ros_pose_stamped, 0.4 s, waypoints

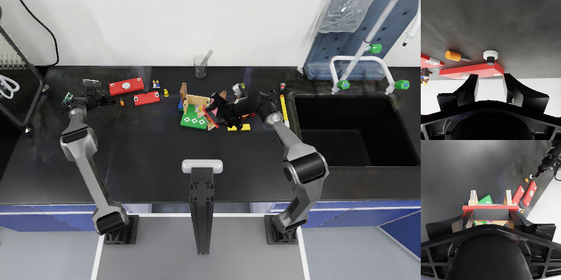R 368 -52 241, 30 59 -75, 44 62 66, 58. L 605 466 57, 75 -13 -65, 16 99 -1, 38. Camera -199 -12 1038, 50 -2 -87, -1 -100 2
right_pose: {position: {x: 0.3679, y: -0.0515, z: 0.2406}, orientation: {x: 0.268, y: 0.897, z: 0.347, w: 0.064}}
right_gripper: {position: 0.0577}
left_pose: {position: {x: 0.6050, y: 0.4658, z: 0.0568}, orientation: {x: 0.069, y: 0.905, z: -0.038, w: 0.418}}
left_gripper: {position: 0.0378}

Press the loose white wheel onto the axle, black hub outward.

right_pose: {position: {x: 0.3677, y: -0.0516, z: 0.2403}, orientation: {x: 0.268, y: 0.897, z: 0.346, w: 0.064}}
right_gripper: {position: 0.0168}
left_pose: {position: {x: 0.6180, y: 0.4607, z: 0.0336}, orientation: {x: 0.067, y: 0.903, z: -0.042, w: 0.422}}
left_gripper: {position: 0.0383}
